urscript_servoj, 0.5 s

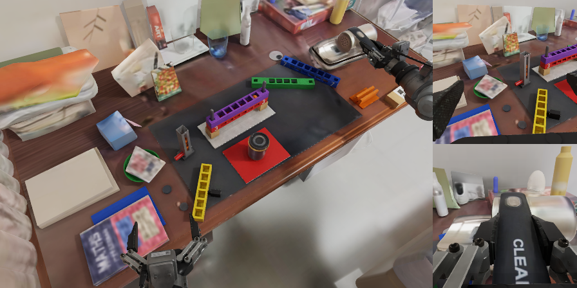R joints -140 -17 84 86 96 22 13, 715 -493 174, 99 -6 -9, -6 -100 1, 35. L joints 124 -35 -108 -138 -87 32 3, 425 333 272, 92 -26 -28, -27 -96 -1, 100. Camera 231 308 814, 47 -22 -86, -44 -90 -1
servoj([-2.4411, -0.2908, 1.4632, 1.5035, 1.6757, 0.3837, 0.2346]) # right
rq_move(167) # right
servoj([2.1683, -0.6081, -1.8861, -2.4113, -1.5142, 0.5622, 0.0498]) # left
rq_move(0) # left

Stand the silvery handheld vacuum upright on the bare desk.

servoj([-2.5124, -0.4045, 1.4920, 1.2687, 1.7850, 0.4226, 0.1266]) # right
rq_move(255) # right
